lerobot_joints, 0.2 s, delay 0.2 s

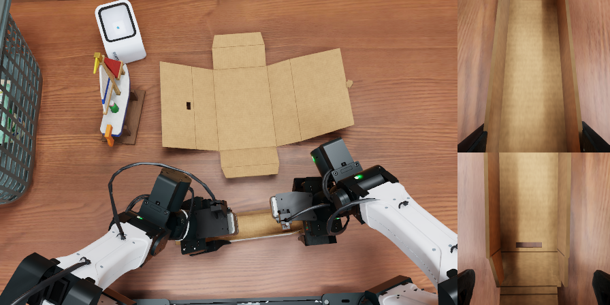R joints 21 81 37 -42 -19 -73, 185 -117 33, -2 35 -94, 100 9 1, 83. L joints -27 82 20 0 35 47, 167 44 22, 6 -70 -71, -100 -9 1, 54. Camera 31 32 901, 32 -1 -95, -3 -100 0
{"right_j1.pos": 20.8, "right_j2.pos": 80.7, "right_j3.pos": 37.0, "right_j4.pos": -42.3, "right_j5.pos": -19.4, "right_j6.pos": -73.2, "right_grip.pos": 85, "left_j1.pos": -26.8, "left_j2.pos": 82.2, "left_j3.pos": 19.5, "left_j4.pos": -0.4, "left_j5.pos": 35.1, "left_j6.pos": 47.3, "left_grip.pos": 56}

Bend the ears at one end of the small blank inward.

{"right_j1.pos": 20.7, "right_j2.pos": 80.6, "right_j3.pos": 35.1, "right_j4.pos": -41.5, "right_j5.pos": -19.5, "right_j6.pos": -73.2, "right_grip.pos": 86, "left_j1.pos": -26.7, "left_j2.pos": 82.0, "left_j3.pos": 19.8, "left_j4.pos": -0.5, "left_j5.pos": 35.3, "left_j6.pos": 47.7, "left_grip.pos": 55}
